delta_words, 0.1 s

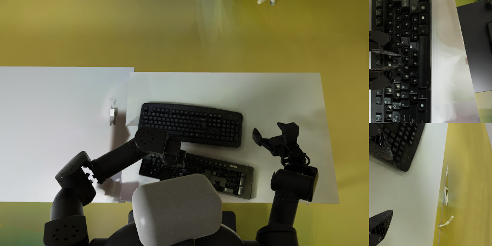R 323 1180 406, -21 59 78, 97 2 24, 92. L -44 1263 261, 0 100 0, -97 0 22, 19. Camera 1301, -1 94 33, 100 1 0

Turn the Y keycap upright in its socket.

L up 20 away 2 tipaway 0 open 18
